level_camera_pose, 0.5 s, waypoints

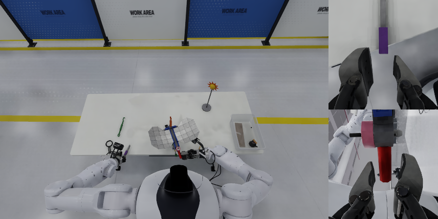R 87 1183 413, -100 -1 -2, -1 100 0, 33. L -339 1296 451, 20 76 62, 95 1 -32, 27. Camera 1335, -2 84 55, 100 3 0
R522796353400499498499600500033 L415824363520576562595501468027

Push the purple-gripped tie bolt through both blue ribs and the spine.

R516795353400499497499600501034 L417829368521575563595501468028
